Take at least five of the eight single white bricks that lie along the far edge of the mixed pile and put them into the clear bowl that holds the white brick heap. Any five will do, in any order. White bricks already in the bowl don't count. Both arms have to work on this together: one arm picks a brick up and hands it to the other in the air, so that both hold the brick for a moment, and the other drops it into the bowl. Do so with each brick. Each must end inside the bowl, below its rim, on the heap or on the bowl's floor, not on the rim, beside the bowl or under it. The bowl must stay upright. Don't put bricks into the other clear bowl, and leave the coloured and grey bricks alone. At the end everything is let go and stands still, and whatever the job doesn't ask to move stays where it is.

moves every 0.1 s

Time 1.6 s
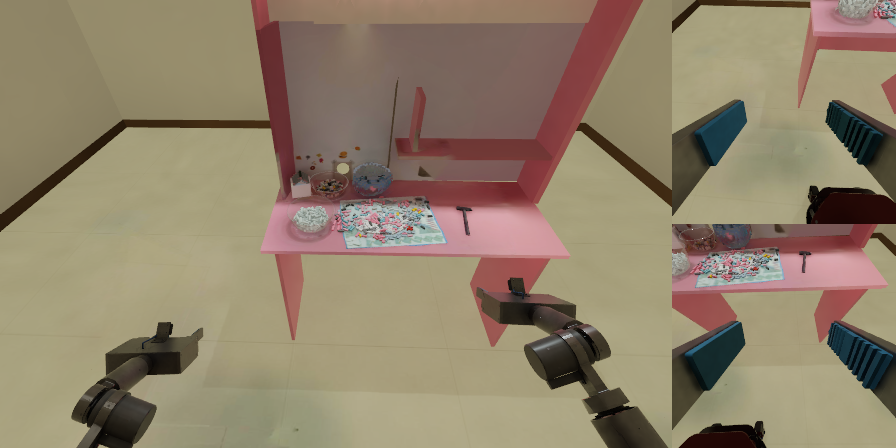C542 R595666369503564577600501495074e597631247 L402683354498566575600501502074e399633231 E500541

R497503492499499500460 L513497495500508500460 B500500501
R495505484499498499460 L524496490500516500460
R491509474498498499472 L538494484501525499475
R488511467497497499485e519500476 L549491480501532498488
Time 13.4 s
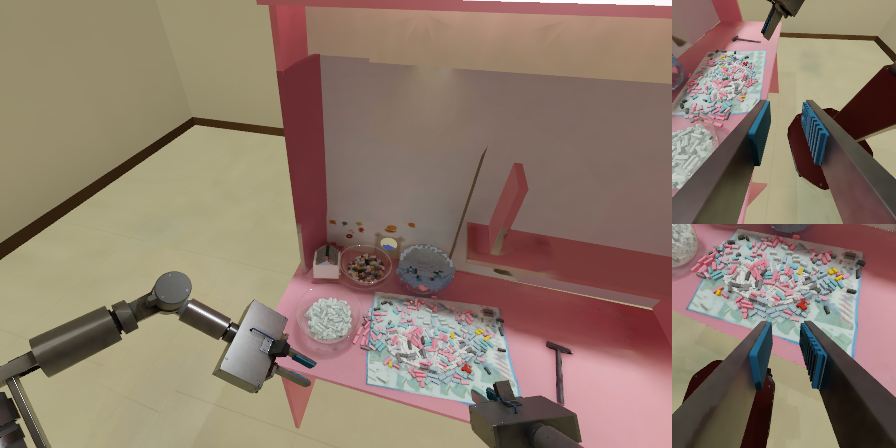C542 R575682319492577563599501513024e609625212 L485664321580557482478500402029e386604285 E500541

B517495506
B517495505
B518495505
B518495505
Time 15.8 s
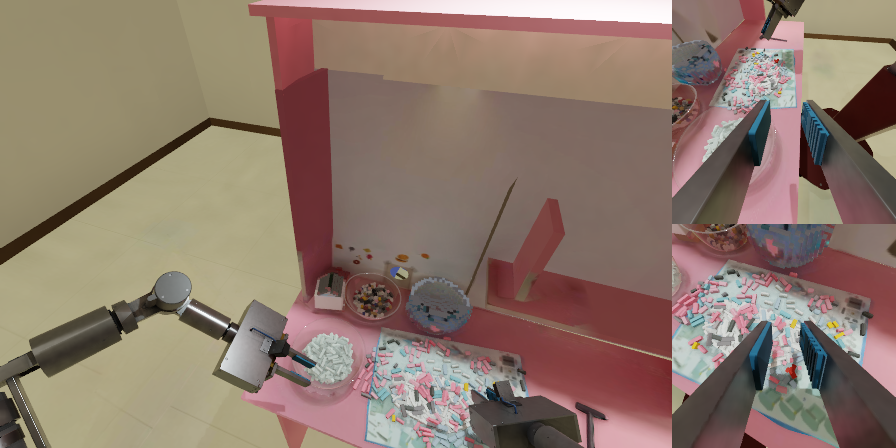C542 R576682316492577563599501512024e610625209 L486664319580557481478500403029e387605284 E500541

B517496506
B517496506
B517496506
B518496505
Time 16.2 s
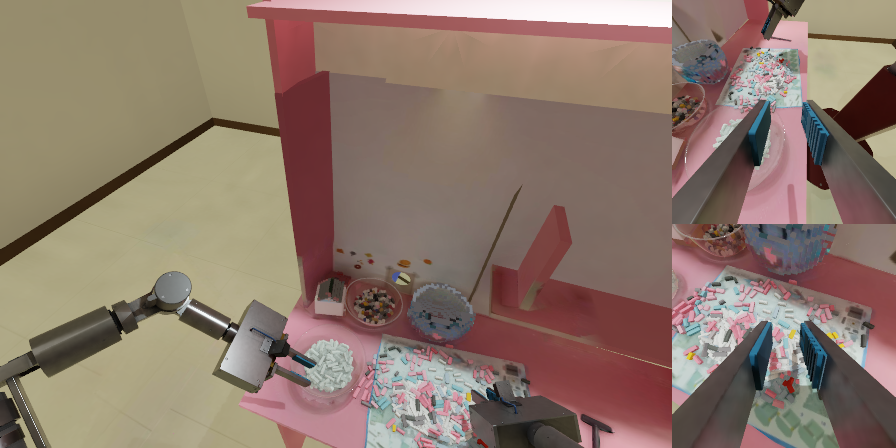C541 R576681318492577563599501512024e610624211 L486663321580557481478500403029e387603286 E500541

B518496505
B518497505
B518497505
B518497505
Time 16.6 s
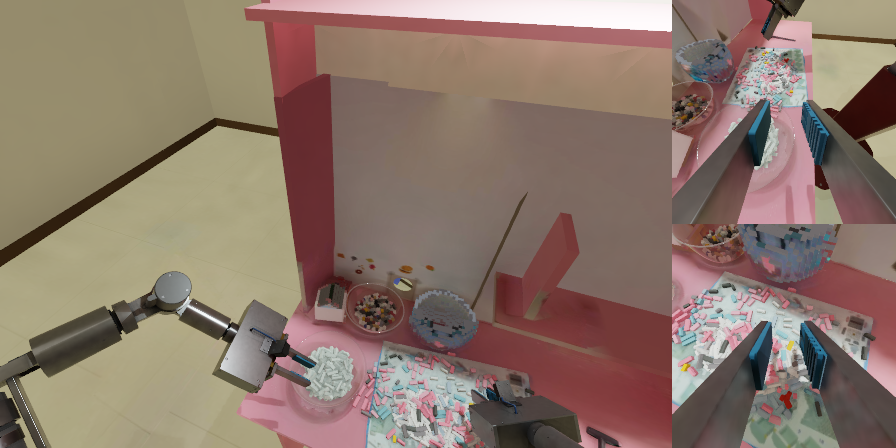C541 R577681322492577563599501513024e612624216 L487663324580557482478500402029e388603288 E500541

B518496505
B518496505
B513497504
B508498502
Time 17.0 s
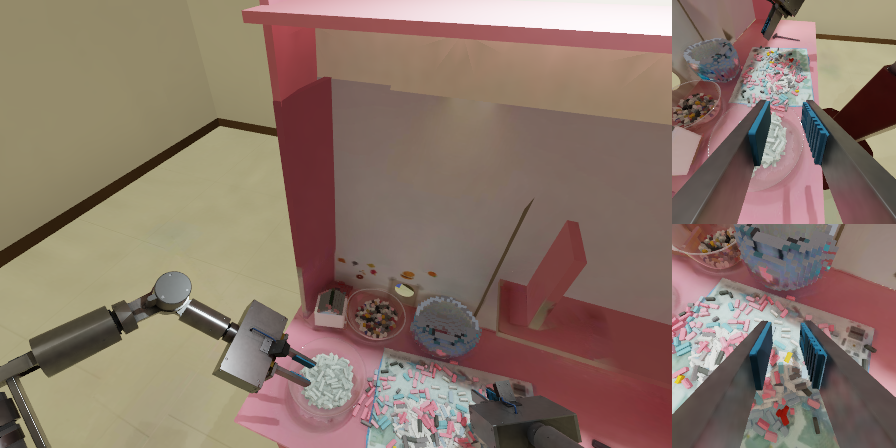C542 R578683317492577563599501512024e612626210 L488665319580557482478500402029e389605283 E500541

hold
hold
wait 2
R498517514
R496535528
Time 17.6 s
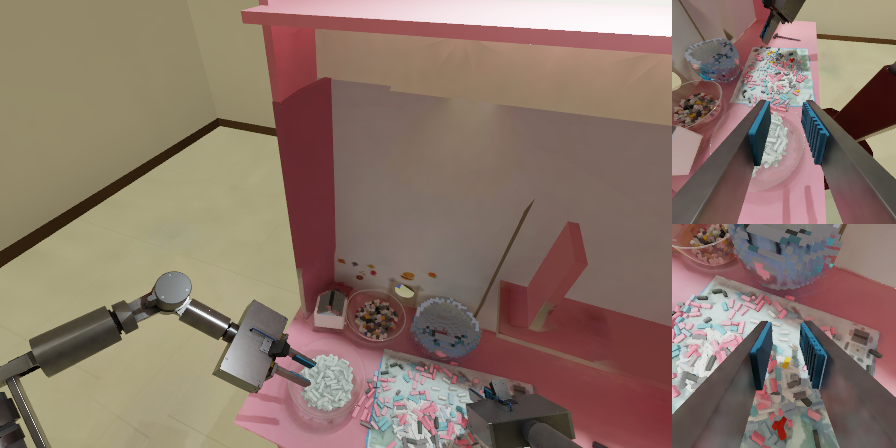C541 R575687322493577563599500512024e608625215 L485663322580557481477500403028e386604287 E500541

R496542527
R497544521499499500500
R498525511
R499504505
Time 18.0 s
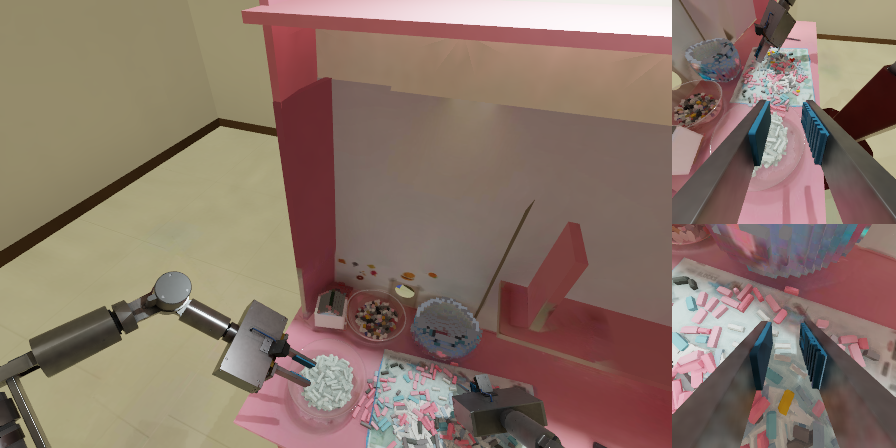C541 R575700329493578562599500512024e605628223 L485663322580557481477500403028e387604287 E500541

hold
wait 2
R499502500
R498504500
R499506500
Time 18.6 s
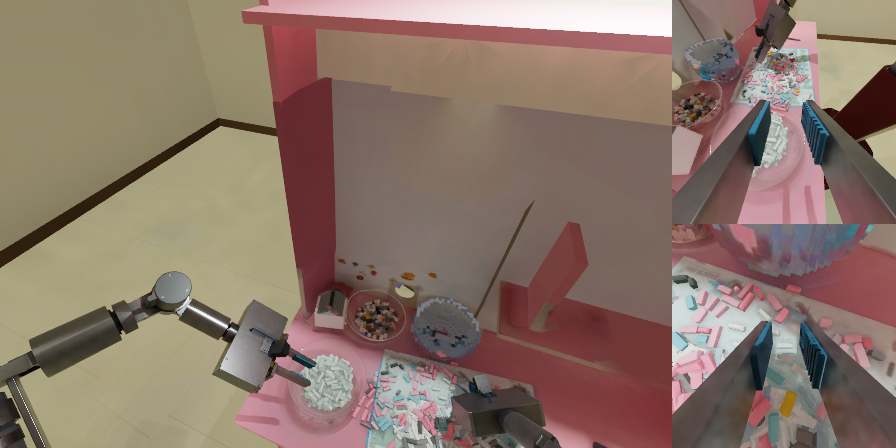C541 R574701329492578562599500512024e604628223 L485663322580557481477500403028e387604287 E500541

R500508500
R500507500
R499505500
R499502501
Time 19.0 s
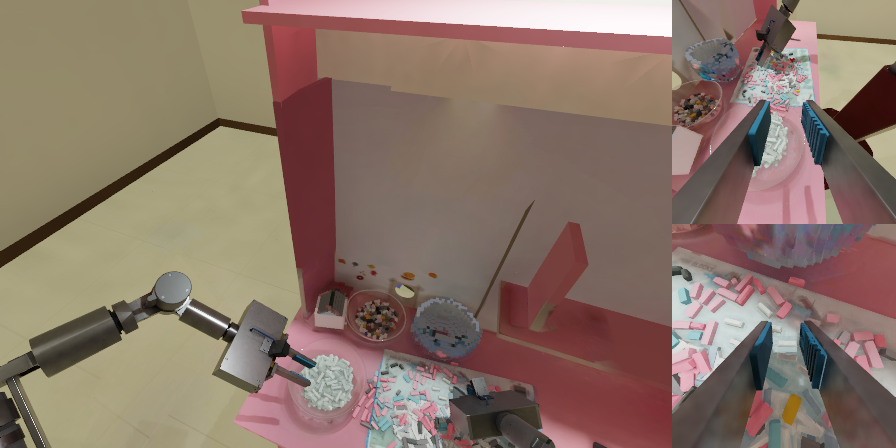C541 R574704329492578562599500513024e603628223 L485663322580557481477500403028e387604287 E500541

R500501500
hold
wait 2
R501501501
R502502501
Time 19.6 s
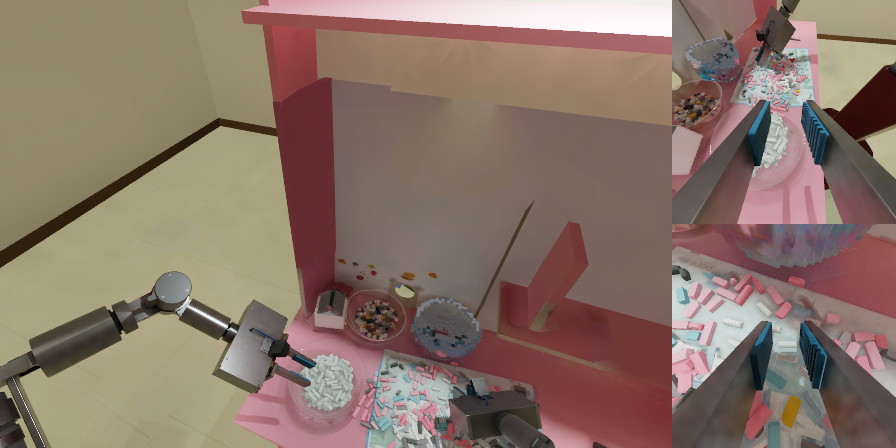C541 R574704329492578562599500513024e603628223 L485663322580557481477500403028e387604287 E500541

R501503500
R500504500
R500504500
R500504500
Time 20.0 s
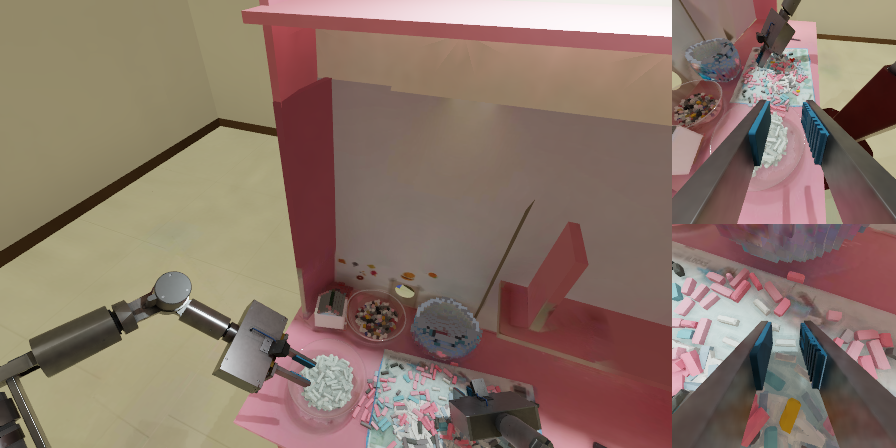C541 R574706329492578562599500513024e603628224 L485663322580557481477500403028e387604287 E500541

R500504500
R500503500
hold
hold
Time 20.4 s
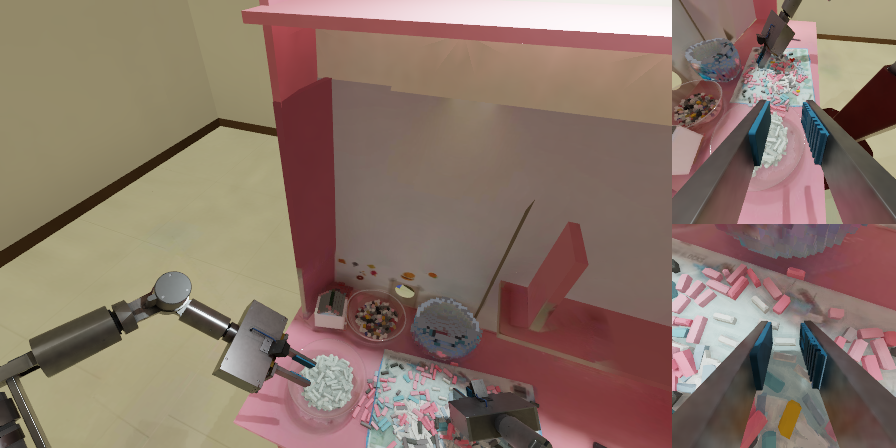C541 R575707329492578562599500513024e603628224 L485663322580557481477500403028e387604287 E500541

hold
hold
R500500500501500500486 L500500500500500500491
R500500500500500500486 L500500500500500500491
R499500500500500500494
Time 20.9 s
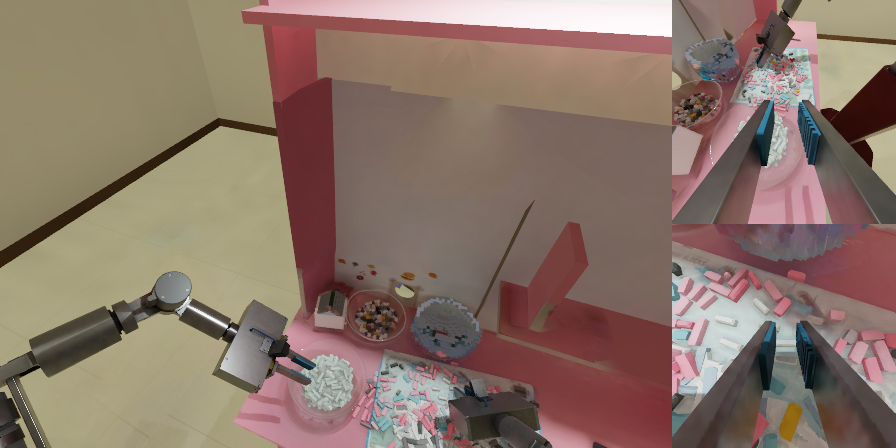C541 R574706330492577563599500513018e603628224 L485663322580557481477500403021e387604287 E500541

R500500500500500500494
R500500500500500500494
R500501500500500500504
L506503497
L511505494
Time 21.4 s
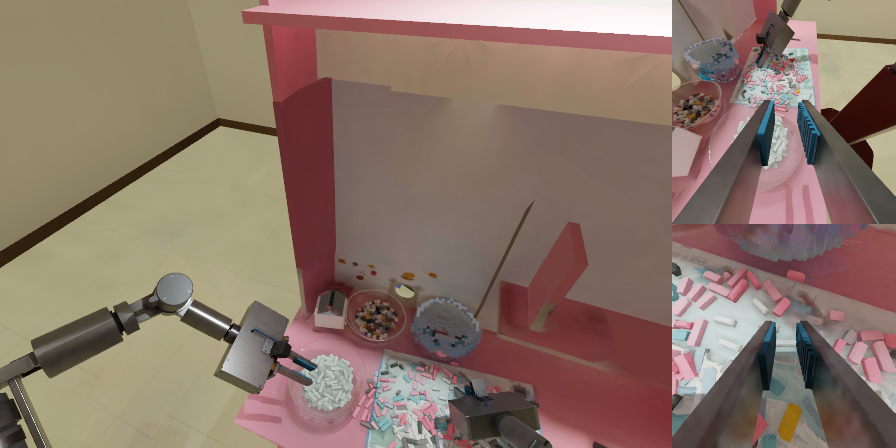C541 R574706330492577563599500512018e603628223 L487664321580557481477500403021e388605287 E500541

R500485500 L518508491
R499470500 L523510489e516515492
R482464493501503515500 L525511487e519518489
R466463487501505529500 L526510488500500499500
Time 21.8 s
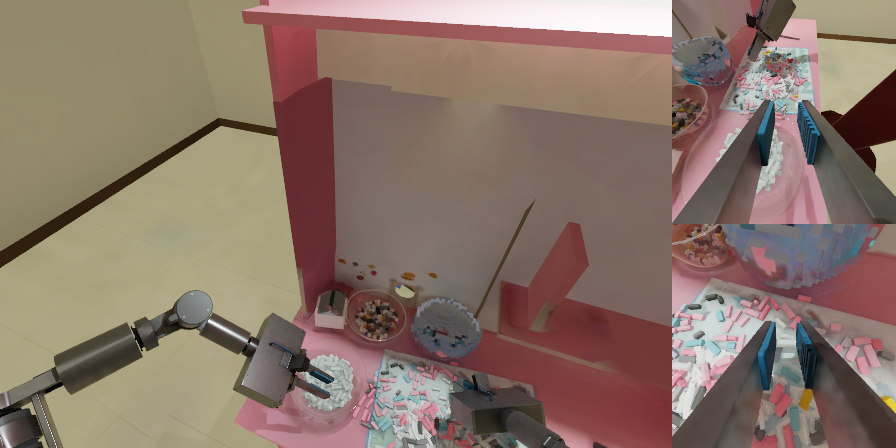C541 R568694328482575564598515510018e606627220 L496668316580557481477500403021e394610284 E500541

R458470483501506536500 L526508488
R456476482501507538500 L526507489
R455479481501507538500 L523504491
R454479482502507538500 L520501494e518510492
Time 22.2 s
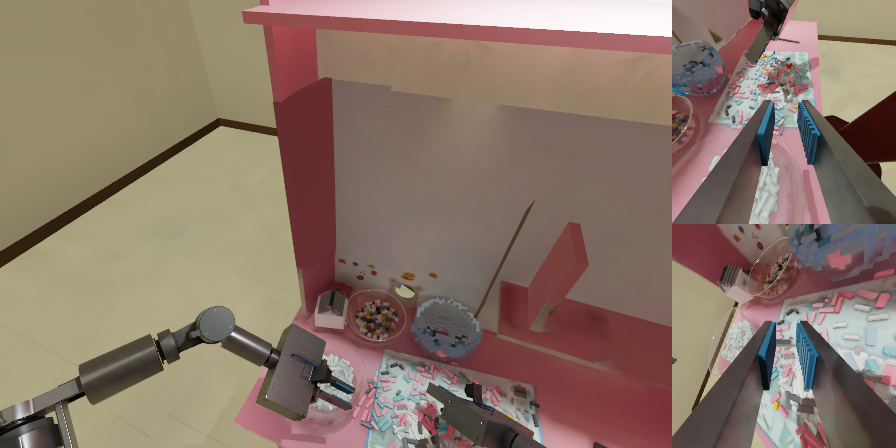C541 R549682321452553569575566502018e609624211 L506670312580557481477500403021e400612283 E500541

R455479482502507538500 L515500496e516510491
R455478482501506539500 L512501496
R456478483501506539500 L508500498
R457478484502507538500 L506500499
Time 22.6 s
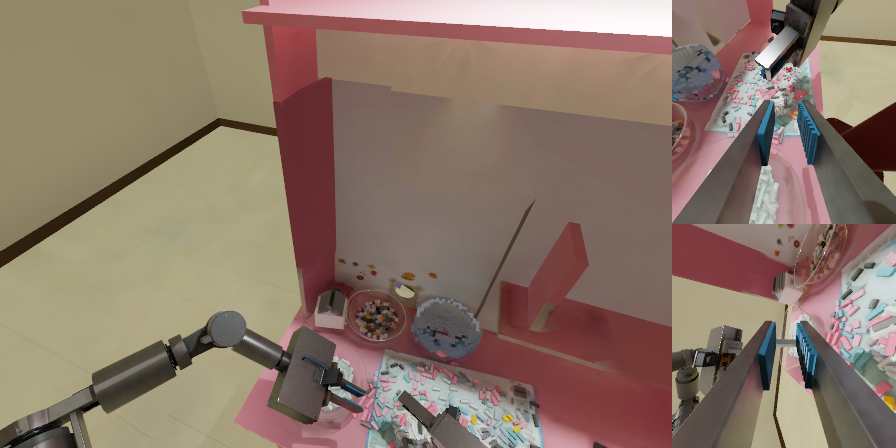C541 R530673314438519576527596498017e610624212 L511670311580557481477500403021e405615281 E500541

R465482487502506530500 L504500499
R472485490501504523500 L503500499e505505494
R486492495501502512500 Le504505494
R496497499
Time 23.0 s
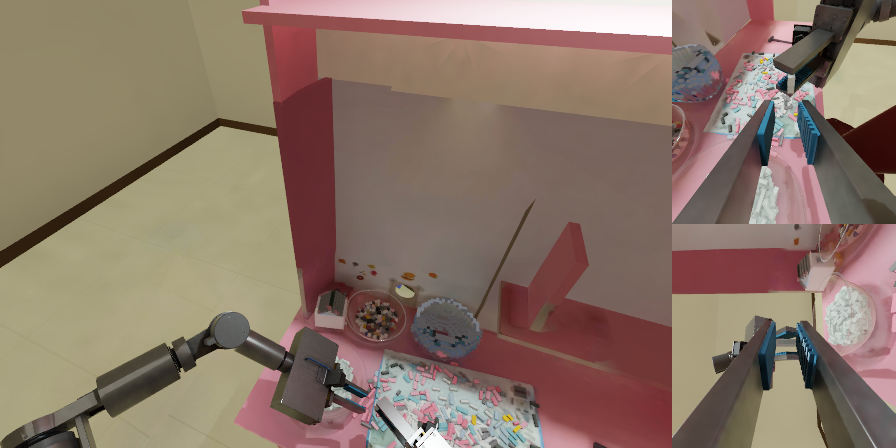C541 R520668310439500579499600499018e602626215 L512671311580557481477500403021e407616280 E500541

hold
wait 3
L504500498
L508501495
L510500494
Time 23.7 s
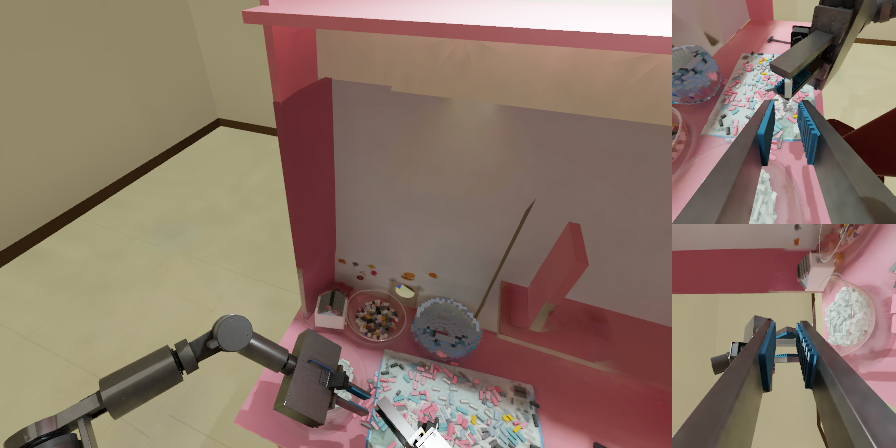C541 R520668310439500579499600499018e602626215 L514671310580557481477500403021e408616279 E500541

L511500496
L510500497
L507500498e508504495
L503500499e505504495
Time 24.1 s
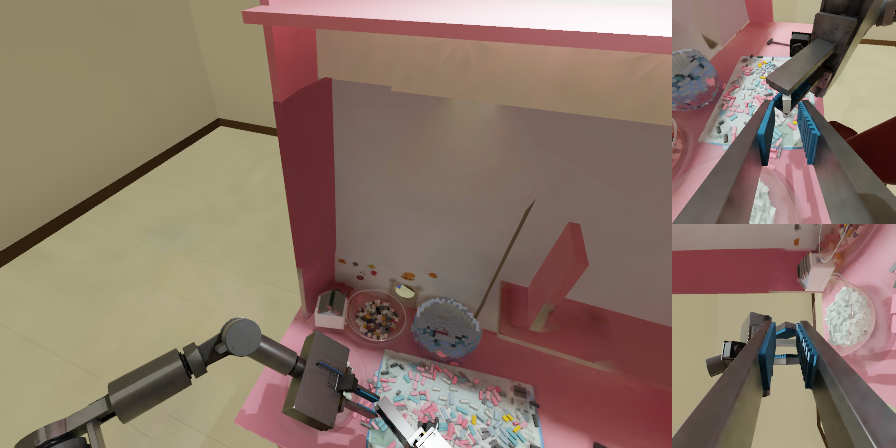C541 R520668310439500579500600499018e602626215 L517670309580557481477500403021e411617278 E500541

hold
hold
hold
L500500500501500500485
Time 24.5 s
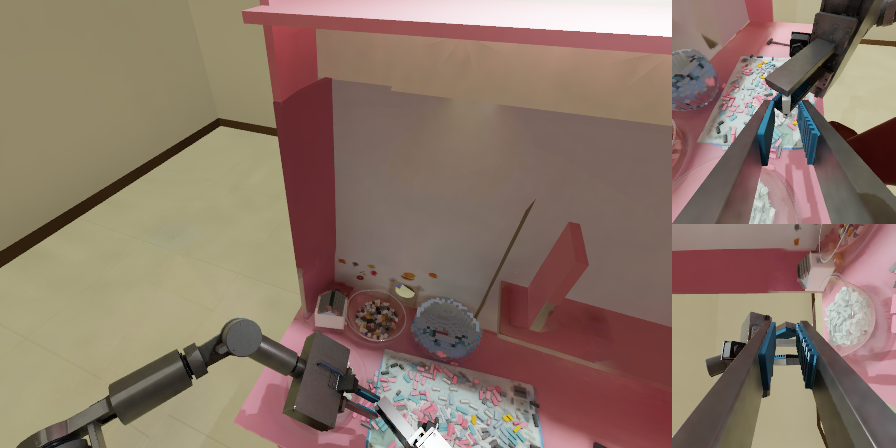C541 R520668310439500579500600499018e602626215 L517670308580557481477500403015e411617278 E500541

L500500500501500500485
hold
hold
hold
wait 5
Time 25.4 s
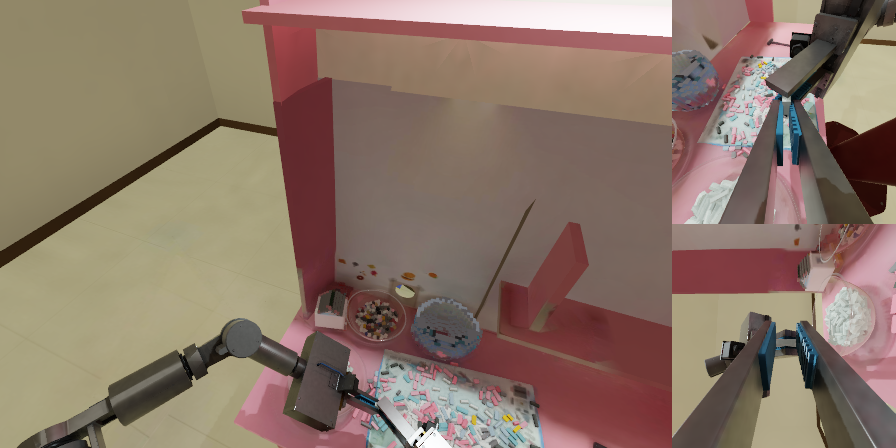C541 R520668310439500579500600499017e602626215 L518670308580557482478500403005e411617278 E500541

R500500500500500500514
R500500500500500500509
hold
hold
